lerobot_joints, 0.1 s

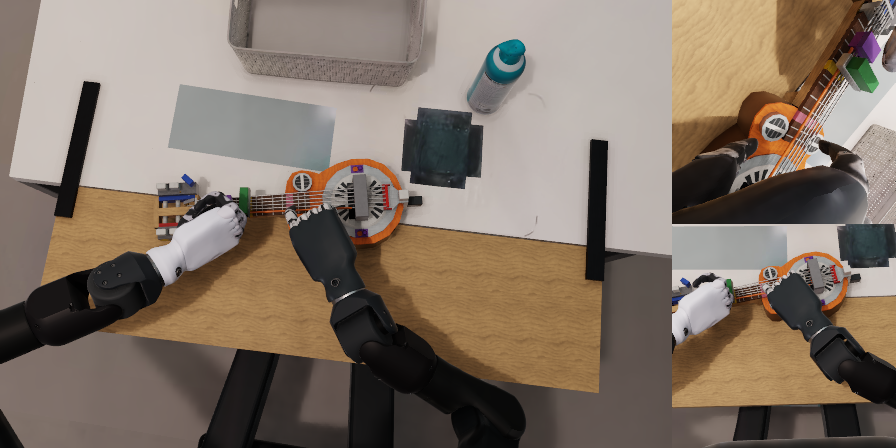R joints -44 -18 50 -6 -74 18 29, 481 41 95, 42 28 -86, 58 65 49, 55, tips -17 85 169, -16 160 178, -33 104 137, -39 104 115, -53 104 115. L joints -56 56 -70 -17 84 -5 -10, 484 184 124, 59 27 -76, 21 -96 -18, 30, tips 42 106 148, 41 163 146, 50 116 106, 63 116 91, 86 113 82. Camera 297 -33 1038, 20 3 -98, 14 -99 0
{"right_j1.pos": -44.2, "right_j2.pos": -17.7, "right_j3.pos": 50.3, "right_j4.pos": -5.6, "right_j5.pos": -73.9, "right_j6.pos": 17.9, "right_j7.pos": 29.0, "right_grip.pos": 83, "right_thumb_x.pos": -16.9, "right_thumb_y.pos": 85.4, "right_thumb_z.pos": 169.4, "right_index_x.pos": -16.1, "right_index_y.pos": 159.7, "right_index_z.pos": 177.7, "right_middle_x.pos": -33.4, "right_middle_y.pos": 104.2, "right_middle_z.pos": 136.6, "right_ring_x.pos": -38.9, "right_ring_y.pos": 104.4, "right_ring_z.pos": 115.4, "right_little_x.pos": -53.4, "right_little_y.pos": 104.1, "right_little_z.pos": 114.8, "left_j1.pos": -56.1, "left_j2.pos": 56.3, "left_j3.pos": -69.8, "left_j4.pos": -16.7, "left_j5.pos": 84.5, "left_j6.pos": -5.0, "left_j7.pos": -10.3, "left_grip.pos": 50, "left_thumb_x.pos": 41.7, "left_thumb_y.pos": 105.8, "left_thumb_z.pos": 148.3, "left_index_x.pos": 41.4, "left_index_y.pos": 162.8, "left_index_z.pos": 145.5, "left_middle_x.pos": 50.0, "left_middle_y.pos": 116.5, "left_middle_z.pos": 106.4, "left_ring_x.pos": 62.6, "left_ring_y.pos": 115.8, "left_ring_z.pos": 91.1, "left_little_x.pos": 85.6, "left_little_y.pos": 113.3, "left_little_z.pos": 82.1}

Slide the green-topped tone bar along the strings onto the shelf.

{"right_j1.pos": -41.3, "right_j2.pos": -16.4, "right_j3.pos": 48.6, "right_j4.pos": -6.3, "right_j5.pos": -74.7, "right_j6.pos": 19.3, "right_j7.pos": 29.6, "right_grip.pos": 92, "right_thumb_x.pos": -16.9, "right_thumb_y.pos": 86.0, "right_thumb_z.pos": 169.3, "right_index_x.pos": -16.1, "right_index_y.pos": 159.7, "right_index_z.pos": 177.7, "right_middle_x.pos": -33.4, "right_middle_y.pos": 104.2, "right_middle_z.pos": 136.6, "right_ring_x.pos": -38.9, "right_ring_y.pos": 104.4, "right_ring_z.pos": 115.3, "right_little_x.pos": -53.4, "right_little_y.pos": 104.1, "right_little_z.pos": 114.8, "left_j1.pos": -56.6, "left_j2.pos": 53.0, "left_j3.pos": -70.3, "left_j4.pos": -17.1, "left_j5.pos": 85.6, "left_j6.pos": -4.8, "left_j7.pos": -13.0, "left_grip.pos": 46, "left_thumb_x.pos": 41.7, "left_thumb_y.pos": 105.5, "left_thumb_z.pos": 148.4, "left_index_x.pos": 41.5, "left_index_y.pos": 163.0, "left_index_z.pos": 145.5, "left_middle_x.pos": 50.0, "left_middle_y.pos": 116.5, "left_middle_z.pos": 106.4, "left_ring_x.pos": 62.6, "left_ring_y.pos": 115.8, "left_ring_z.pos": 91.1, "left_little_x.pos": 85.5, "left_little_y.pos": 113.3, "left_little_z.pos": 82.0}
